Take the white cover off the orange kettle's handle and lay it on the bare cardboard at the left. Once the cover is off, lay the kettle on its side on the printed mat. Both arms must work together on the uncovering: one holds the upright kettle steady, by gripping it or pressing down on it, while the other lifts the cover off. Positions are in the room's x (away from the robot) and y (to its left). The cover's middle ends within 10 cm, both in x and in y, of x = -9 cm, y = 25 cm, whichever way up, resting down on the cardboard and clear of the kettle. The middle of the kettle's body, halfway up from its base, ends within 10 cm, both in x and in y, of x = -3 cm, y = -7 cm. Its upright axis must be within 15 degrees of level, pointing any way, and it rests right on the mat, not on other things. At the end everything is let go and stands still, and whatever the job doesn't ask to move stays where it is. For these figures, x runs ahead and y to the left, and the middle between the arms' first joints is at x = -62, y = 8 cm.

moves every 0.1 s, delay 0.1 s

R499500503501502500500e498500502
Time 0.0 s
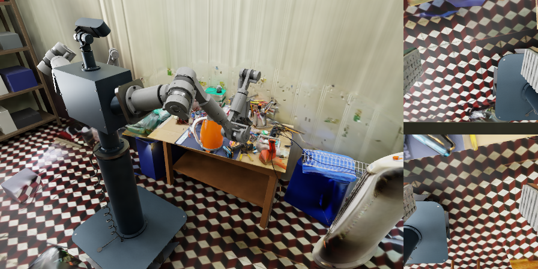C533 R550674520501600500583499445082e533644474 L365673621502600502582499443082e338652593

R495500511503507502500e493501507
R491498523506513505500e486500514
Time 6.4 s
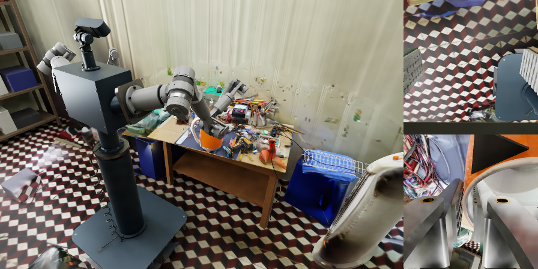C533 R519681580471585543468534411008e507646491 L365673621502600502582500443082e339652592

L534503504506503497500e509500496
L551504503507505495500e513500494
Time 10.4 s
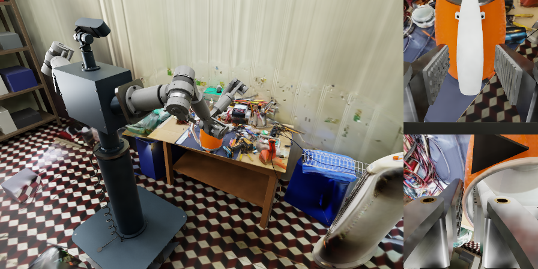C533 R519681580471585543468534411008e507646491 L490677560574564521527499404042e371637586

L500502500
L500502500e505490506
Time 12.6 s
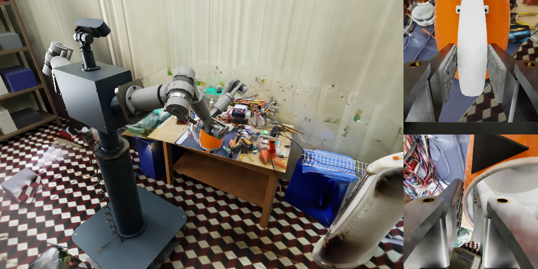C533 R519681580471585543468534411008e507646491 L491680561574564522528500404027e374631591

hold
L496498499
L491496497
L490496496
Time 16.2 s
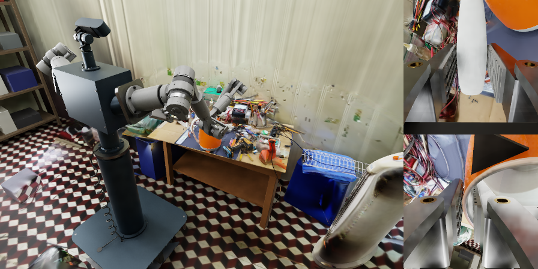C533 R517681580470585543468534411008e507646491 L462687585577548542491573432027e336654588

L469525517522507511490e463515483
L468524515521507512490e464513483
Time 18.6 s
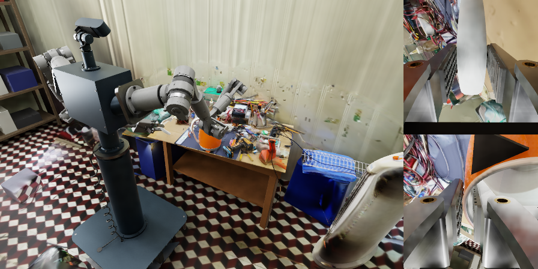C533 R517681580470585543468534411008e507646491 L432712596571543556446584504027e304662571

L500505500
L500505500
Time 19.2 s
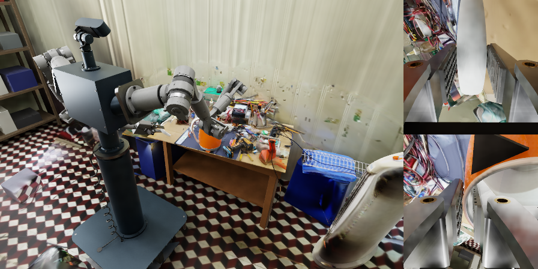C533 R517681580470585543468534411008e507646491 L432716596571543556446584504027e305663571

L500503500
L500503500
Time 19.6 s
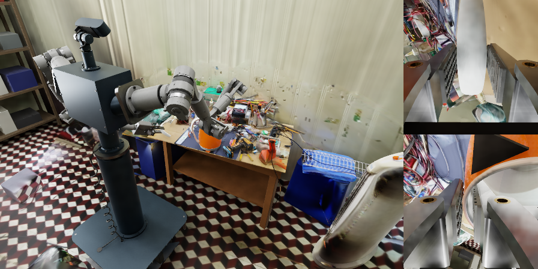C533 R517681580470585543468534411008e507646491 L431717596571543556446584504027e305663570

L500502500
L500502500
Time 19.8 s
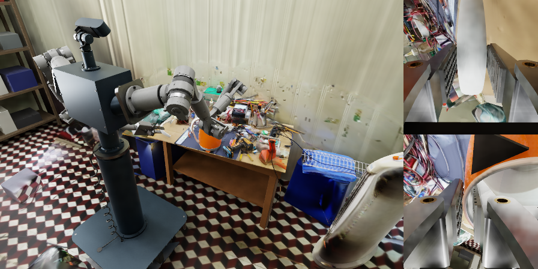C533 R517681580470585543468534411008e507646491 L431717596571543556446584504027e305663570

L501502500
L500502500
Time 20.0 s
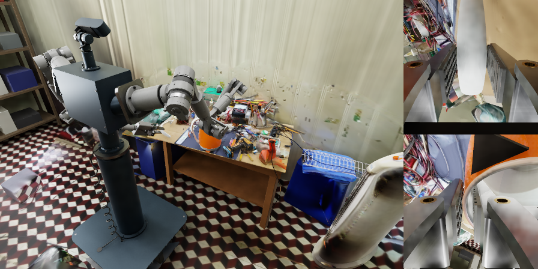C533 R517681580470585543468534411008e507646491 L432718596571543556446584504027e305663570

L500502499
L500502500
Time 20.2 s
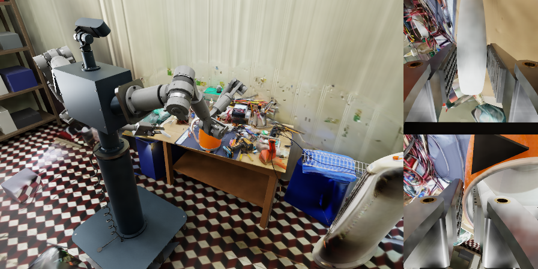C533 R517681580470585543468534411008e507646491 L432718596571543556446584504027e305663570

L500502500
L500502500
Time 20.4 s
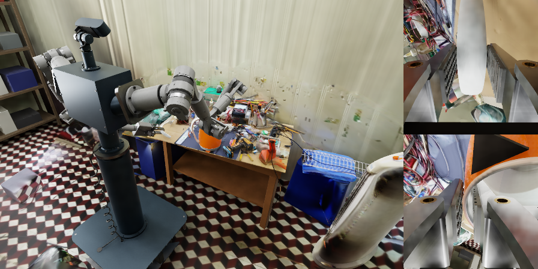C533 R517681580470585543468534411008e507646491 L432719596571543556446584504027e305663570

L500501500500500500518
L501500500500500500518
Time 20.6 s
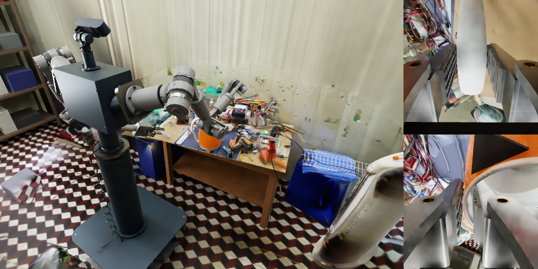C533 R517681580470585543468534411008e507646491 L431719596571543556446584504029e305663570

L500500500500500500515
hold
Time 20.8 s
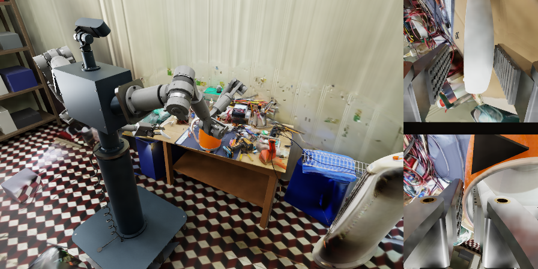C533 R517681580470585543468534411008e507646491 L432719596571543556446584504043e306663570

hold
hold
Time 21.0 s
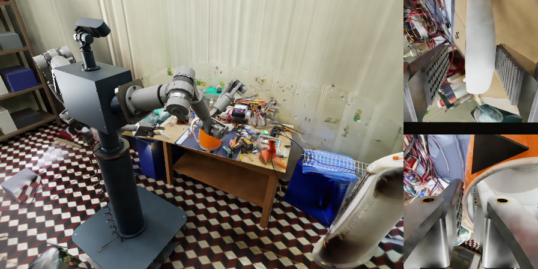C533 R517681580470585543468534411008e507646491 L432719596571543556446584504043e306663570

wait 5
R497495502499496499493 L497498497
R495491504497493497493 L494496494
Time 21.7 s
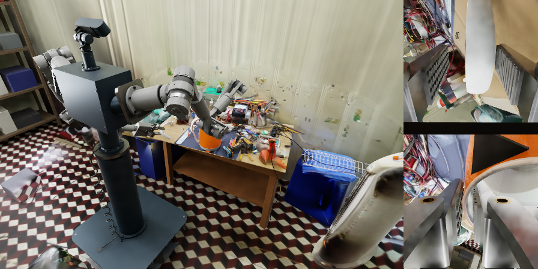C533 R517681580469586541471533410008e508644492 L432718595571543556446584504043e305663570

R494489506497492496493 L492496494
R495490506498494497493 L494497495
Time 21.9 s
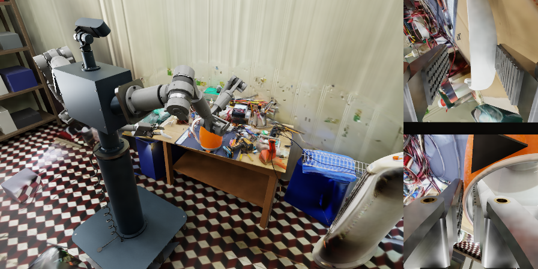C533 R516679581470588537479532408008e509642495 L430717593571543555446584504043e304663569

R494494505498493497493 L495494496
R491496506497490496493e510485510 L494490495
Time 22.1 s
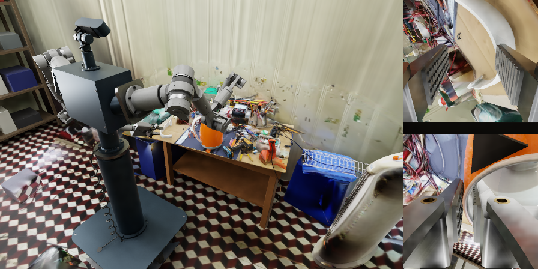C533 R515678582471589534485531406008e511639497 L429716592571543555446584504043e303663569

R492496506497491497493e509485509 L494491495
R494497505498492497493 L496490497
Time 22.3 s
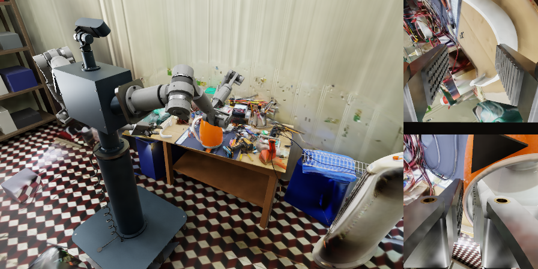C533 R513678583470591529493528404008e512636499 L428714591571543555446584504043e301663569

R494497506499492496493 L498488499
R493498505498492497493 L498487499
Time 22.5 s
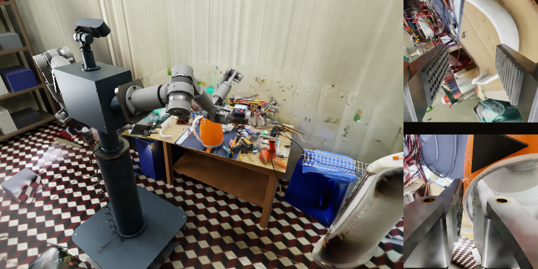C533 R512678584471592526501528404008e513633501 L427711590572543555446584504043e300662569

R495498504498494498493 L498490498
R495498504499494498493 L498490498
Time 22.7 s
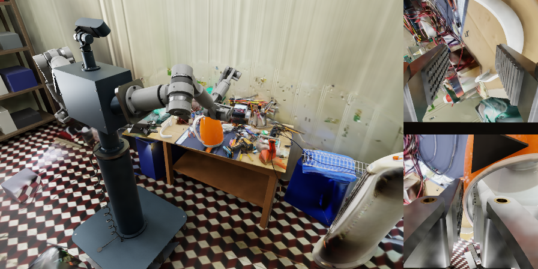C533 R510677584472593523506526404008e513631502 L427709590572543555446584504043e300662569

R495499504499492497493 L498488499
R495499504499492497493 L498487499
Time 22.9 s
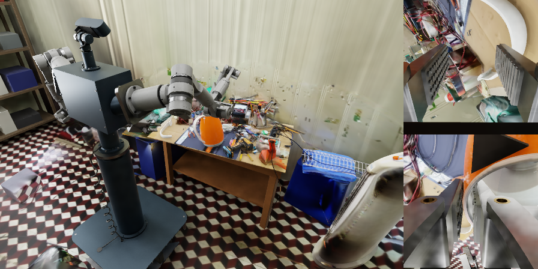C533 R509678585472594521513525404008e513629504 L427706590572543555446584504043e299662569

R496498503499494498493 L499490499
R495498504499491497493 L500496499
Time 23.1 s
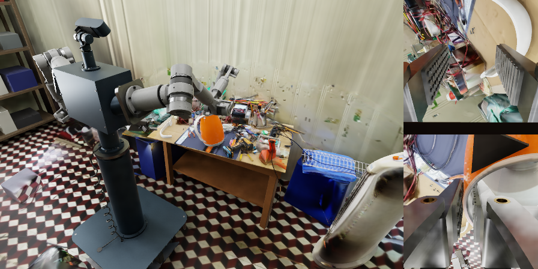C533 R509677586473594519519524405008e513626506 L426704589572543555446584504043e298662569

R493499505499486495493
R493499505499485495493
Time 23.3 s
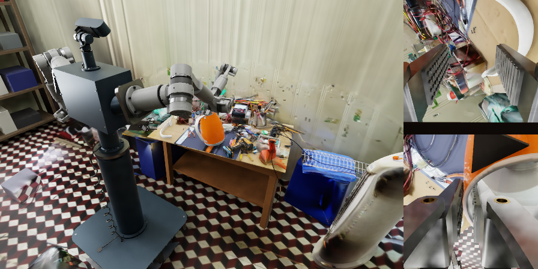C533 R507678587475596515531523408008e513623507 L426704589572543555446584504043e298662569

R494499505500485496493
R496498504500485496493
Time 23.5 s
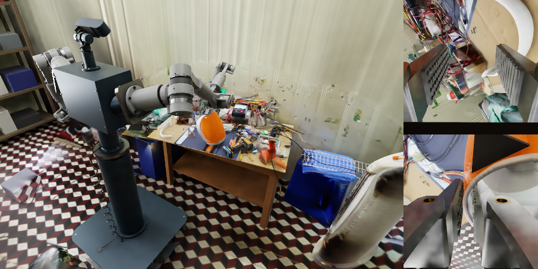C533 R506678587476596512543521412008e512619510 L426704589572543555446584504043e298662569

R496499504500485495493
R496499504501485495493
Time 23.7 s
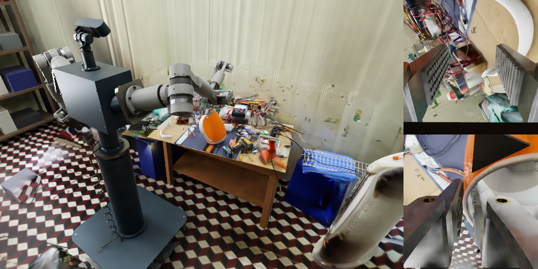C533 R506678588479597509554519418008e512616511 L426704589572543555446584504043e298662569

R497499502501485496493
R498500501501485496493
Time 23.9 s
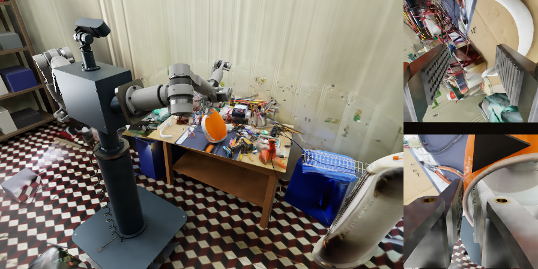C533 R505678588481598507564518426008e512614512 L426704589572543555446584504043e298662569

R498500502501485495493
R499500502501485495493
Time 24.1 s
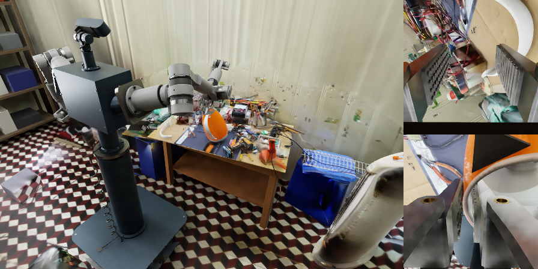C533 R505678589484599506574516434008e511613513 L426704589572543555446584504043e298662569

R500501501502485495493
R500502501503485495493
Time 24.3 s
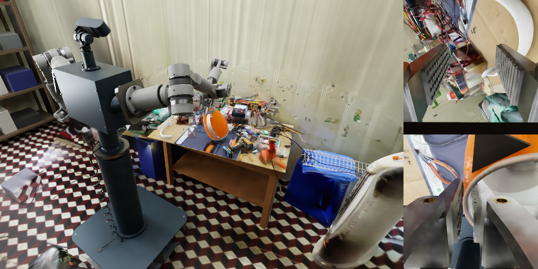C533 R506678589487599506582514444008e511612513 L426704589572543555446584504043e298662569

R500502501503485495493
R500503502504486495493
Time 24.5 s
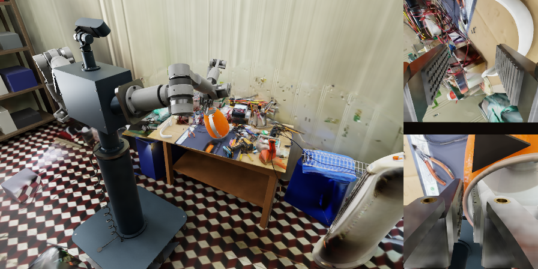C533 R506679589491599507588511455008e511613513 L426704589572543555446584504043e298662569

R500504503504486495493
R498505502505486494493
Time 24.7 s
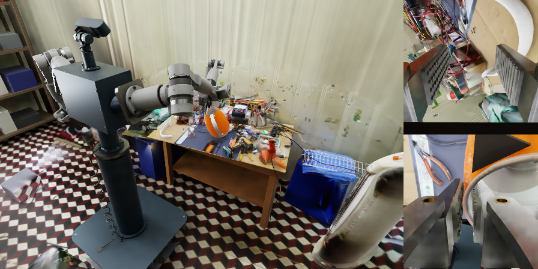C533 R506680590494599509594509466008e512616511 L426704589572543555446584504043e298662569

R497505502507487493493
R496508497507489493493
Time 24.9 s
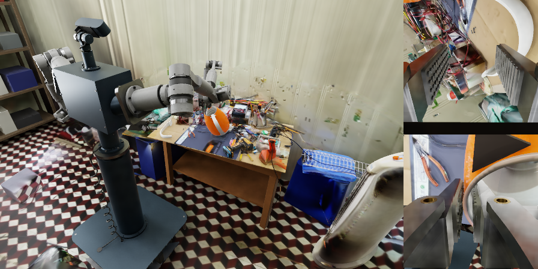C533 R505681590498599514597505476008e512620509 L426704589572543555446584504043e298662569

R495510493507491494493
R495508494506493495493
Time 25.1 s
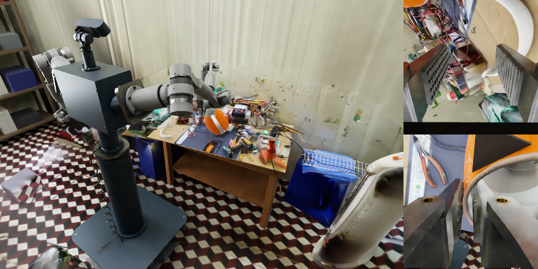C533 R503683589501598519599502484008e513625506 L426704589572543555446584504043e298662569

R496507493505496496493
R496508491505498497493
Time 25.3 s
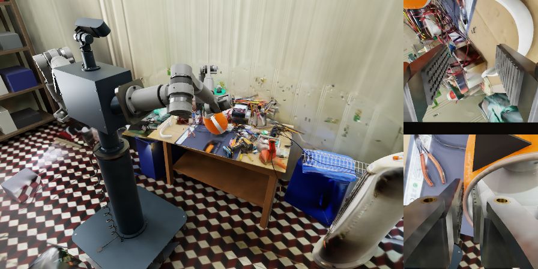C533 R502684588504597523599499488008e514630502 L426704589572543555446584504043e298662569

R495509490504498497493
R495508490504498497493
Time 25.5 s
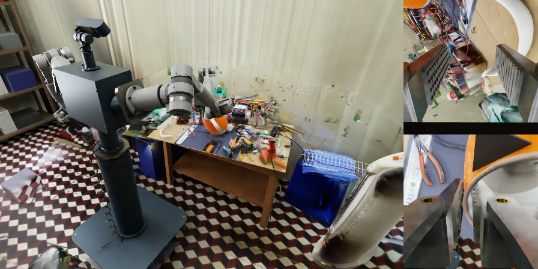C533 R502686586505596526599497489008e515633498 L426704589572543555446584504043e298662569

R495507490505498497493
R495508490505499497493
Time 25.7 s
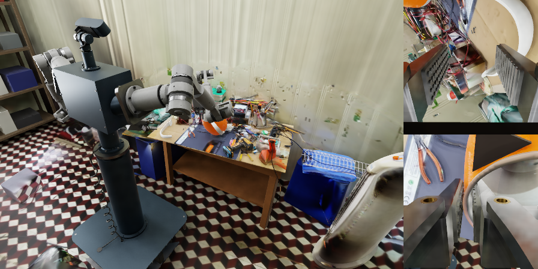C533 R501688584507595530599495490008e515637495 L426704589572543555446584504043e298662569

R494509491504500497493
R494509491504500497493
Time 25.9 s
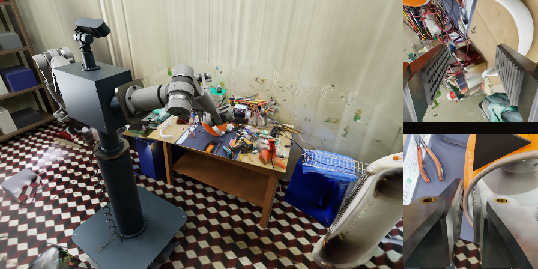C533 R500689582510594533599493490007e516640492 L426704589572543555446584504043e298662569

R494508491505500497493
R494508491504500497493
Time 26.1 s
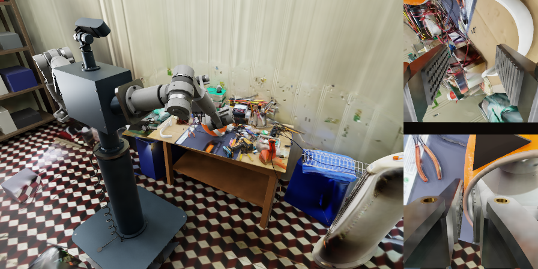C533 R499691580512592537599491490007e516643488 L426704589572543555446584504043e298662569

R493508492504500497493
R493509492505501497493
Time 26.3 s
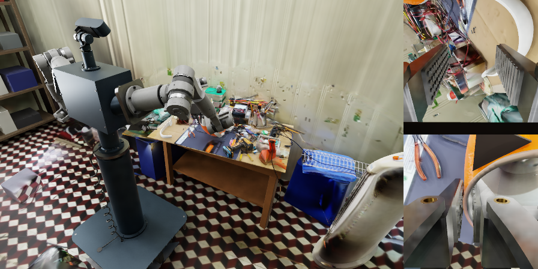C533 R498692579515590540599488490007e515646485 L426704589572543555446584504043e298662569

R493510492505501497493
R493511491505501497493
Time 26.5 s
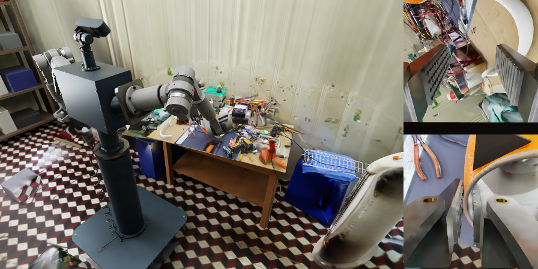C533 R497694577518588544598486488007e515649482 L426704589572543555446584504043e298662569

R493509491505501497493
R493510492505501497493
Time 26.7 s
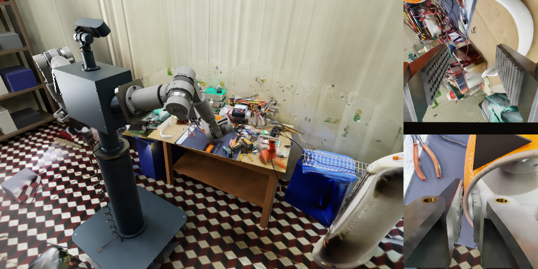C533 R496696576520585548598483488007e514651478 L426704589572543555446584504043e298662569

R493511493506501496493
R492511492506501496493
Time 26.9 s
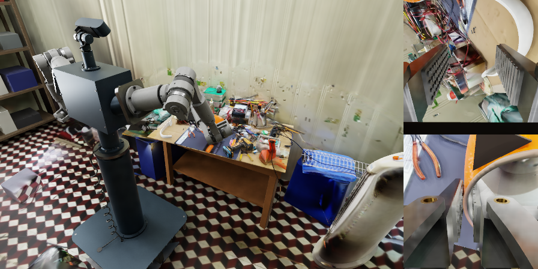C533 R494698575524582552597481486007e513654475 L426704589572543555446584504043e298662569

R492511492505501496493
R494509494504501498493
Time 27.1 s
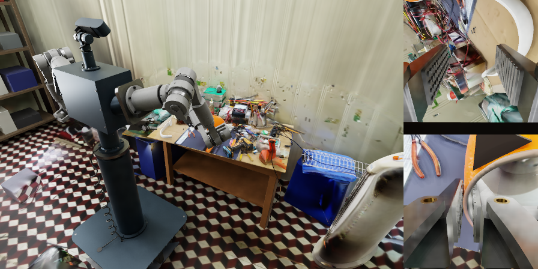C533 R493700573527579555596478485007e511656471 L426704589572543555446584504043e298662569

R495509495504500498493
R496512494505500496493
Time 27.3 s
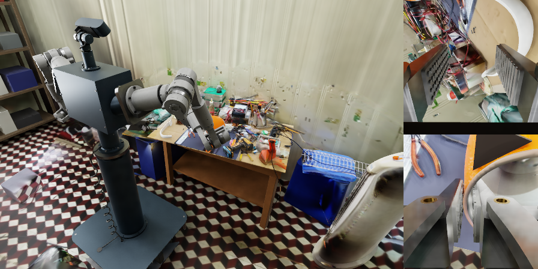C533 R492701572529577558596477483007e510658468 L426704589572543555446584504043e298662569

R494513493506500496493
R495512493506500496493e501505487
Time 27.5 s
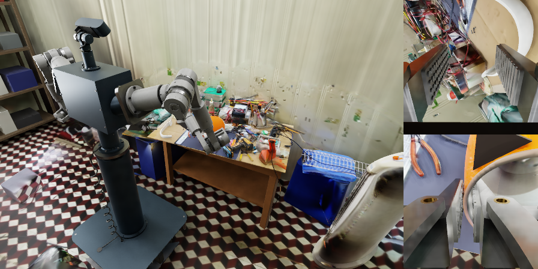C533 R491704571531572561595474482007e510660465 L426704589572543555446584504043e298662569

R496510493504500497493e504501492
R497509495504500498493
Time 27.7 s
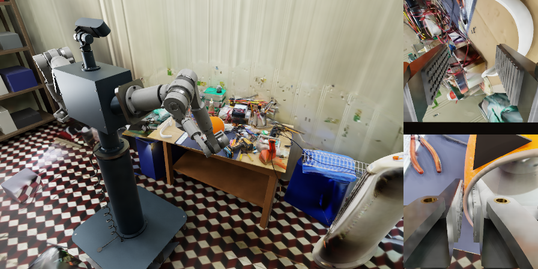C533 R491706570533569564594472481007e510660462 L426704589572543555446584504043e298662569

R497509496504500497493
R497509495503500497493
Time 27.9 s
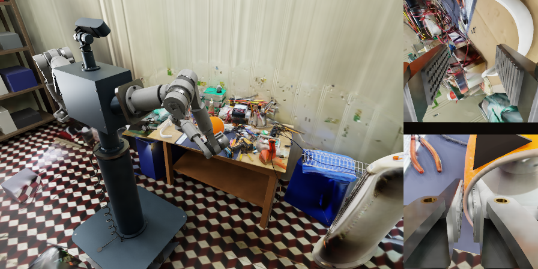C533 R490707570535566567593470481007e509661460 L426704589572543555446584504043e298662569

R497508495504500498493
R498508496504500498493
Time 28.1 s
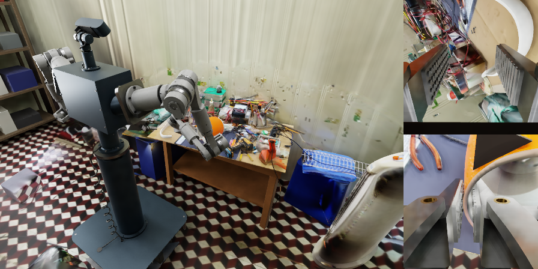C533 R490709569536563569593469480007e509662458 L426704589572543555446584504043e298662569

R498508496503500498493e501501496
R498506496e502500498
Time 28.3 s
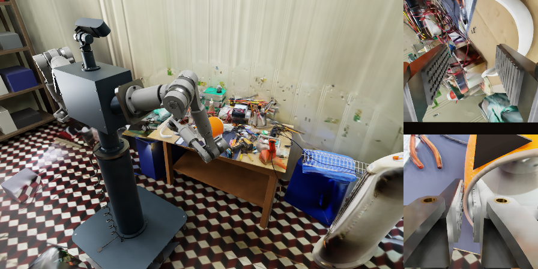C533 R489710568537560570592467479007e508663457 L426704589572543555446584504043e298662569

R499504498501500499493
R499504499502500499493
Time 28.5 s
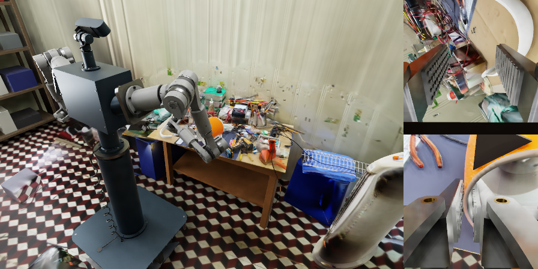C533 R489711568538559571592466480007e508663456 L426704589572543555446584504043e298662569

R499505498503500499493
R499505498503500499493
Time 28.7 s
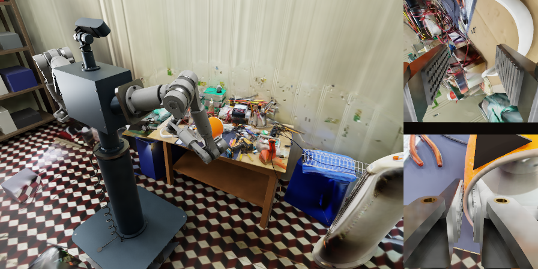C533 R489712568538557573592466479007e508663455 L426704589571543555446584504043e298662569

R498505498502501499493
R499504498
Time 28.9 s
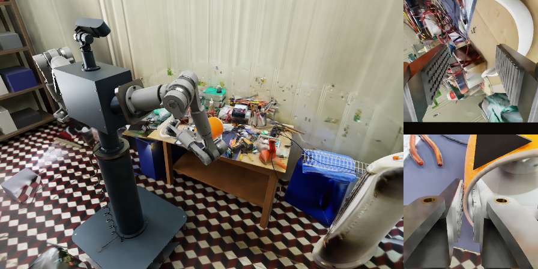C533 R489713568539556573591465479007e507664454 L426704589571543555446584504043e298662569

R499503498502500500493e503499501
R499503499e504499501
